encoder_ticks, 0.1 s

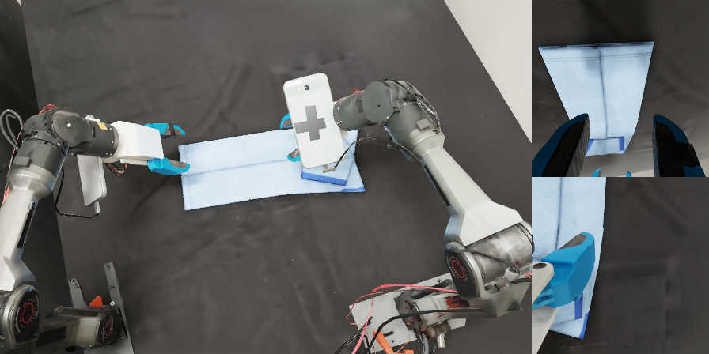R joints 2 92 -76 28 57 43, 347 -87 110, 25 47 -85, 93 13 34, 55. L joints 64 86 -67 -28 63 43, 332 145 124, 19 -45 -87, 98 13 15, 56. Camera -23 -18 952, 33 -1 -94, -6 -100 -1
2068,3096,1186,2364,2697,2537,55,2781,3027,1281,1725,2769,2532,56

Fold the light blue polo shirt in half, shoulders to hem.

2077,3088,1220,2285,2667,2506,56,2806,3028,1258,1774,2760,2522,57
